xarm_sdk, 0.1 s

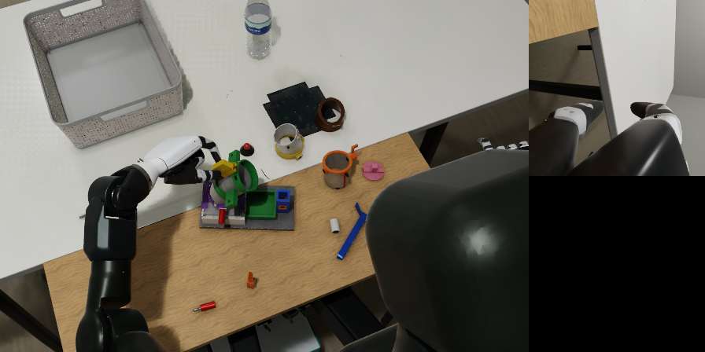R 392 -464 106, 87 -8 -49, 48 -14 87, 26, tips -21 52 217, -14 94 211, -21 60 145, -42 70 137, -64 81 133. L 509 62 176, -38 -81 -45, 90 -43 2, 9, tips 25 102 182, 18 135 180, 26 99 132, 45 106 120, 66 117 112. Camera -4 184 1107, 44 -18 -88, -38 -93 0
right.set_servo_cartesian([391.8, -464.0, 106.3, 119.5, -4.5, 81.9])
right.set_gripper_position(214)
right.move_thumb(-21.1, 52.2, 216.6)
right.move_index(-14.3, 93.6, 210.5)
right.move_middle(-21.0, 59.8, 145.1)
right.move_ring(-41.8, 69.9, 136.5)
right.move_little(-63.9, 80.8, 133.4)
left.set_servo_cartesian([509.3, 62.2, 176.1, 177.6, 63.1, 62.4])
left.set_gripper_position(77)
left.move_thumb(24.6, 101.8, 182.4)
left.move_index(17.8, 134.6, 180.5)
left.move_middle(26.1, 98.6, 132.1)
left.move_ring(45.3, 106.1, 119.6)
left.move_little(66.2, 116.6, 111.9)

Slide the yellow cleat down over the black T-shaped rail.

right.set_servo_cartesian([391.9, -463.8, 106.4, 119.5, -4.6, 81.9])
right.set_gripper_position(286)
right.move_thumb(-21.1, 52.4, 216.5)
right.move_index(-14.3, 92.9, 210.3)
left.set_servo_cartesian([510.2, 63.9, 174.3, 177.0, 63.1, 61.8])
left.set_gripper_position(0)
left.move_thumb(24.6, 101.4, 182.5)
left.move_index(17.8, 134.7, 180.5)
